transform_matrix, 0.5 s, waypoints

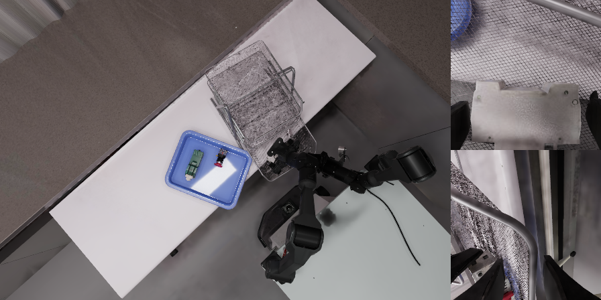R 220 -106 53, 83 18 -53, -55 10 -83, 31. L 320 -9 75, 34 4 -94, 16 -99 1, 96. Camera 347 258 1288, 11 -10 -99, -67 -75 0
right matrix: 0.098 -0.551 0.828 0.220 -0.979 0.096 0.180 -0.106 -0.179 -0.829 -0.530 0.053; gripper: 0.031
left matrix: 0.926 0.158 0.342 0.320 0.152 -0.987 0.044 -0.009 0.345 0.011 -0.939 0.075; gripper: 0.096

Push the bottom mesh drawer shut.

right matrix: 0.083 -0.566 0.820 0.218 -0.983 0.090 0.162 -0.112 -0.165 -0.819 -0.549 0.045; gripper: 0.000
left matrix: 0.931 0.165 0.326 0.316 0.146 -0.986 0.081 -0.002 0.334 -0.028 -0.942 0.067
